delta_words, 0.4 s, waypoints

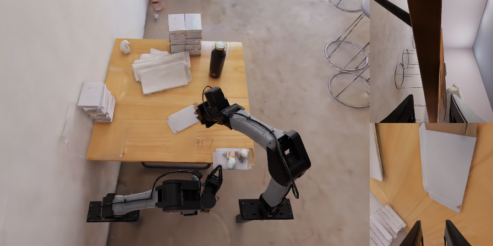R 51 858 497, -47 77 43, 40 62 -67, 21. L 146 992 287, 42 4 91, 2 -100 3, 33. Camera 986, -1 88 47, 100 1 0

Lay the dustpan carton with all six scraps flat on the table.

R right 0 tipaway 0 close 1 L left 1 up 7 near 11 ccw 1 tipright 1 close 1
